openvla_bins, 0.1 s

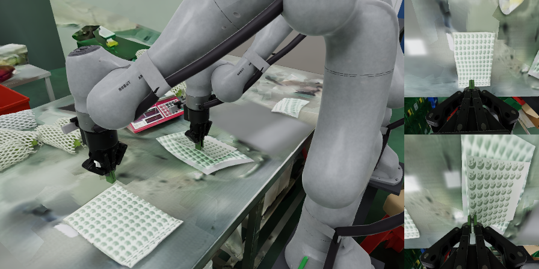R -11 41 1124, 0 85 53, 63 -42 66, 9. L -246 115 802, -1 84 54, 58 -44 69, 0. Camera 719, 0 -85 -53

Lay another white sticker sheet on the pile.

124 137 132 128 128 128 1 122 141 128 128 129 128 117
